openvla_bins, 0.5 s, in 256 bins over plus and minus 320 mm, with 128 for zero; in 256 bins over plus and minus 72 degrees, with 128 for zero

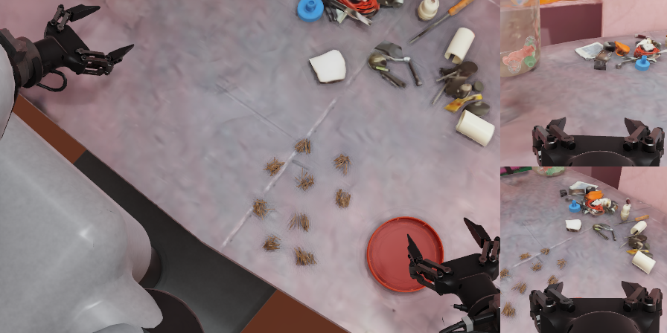R 282 94 1087, -19 -56 81, 96 -28 3, 89. L -227 -232 1206, 61 -43 66, 66 74 -13, 89. Camera 1250, 0 -19 -98

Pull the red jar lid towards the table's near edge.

138 138 148 115 129 121 255 128 128 128 128 128 128 255
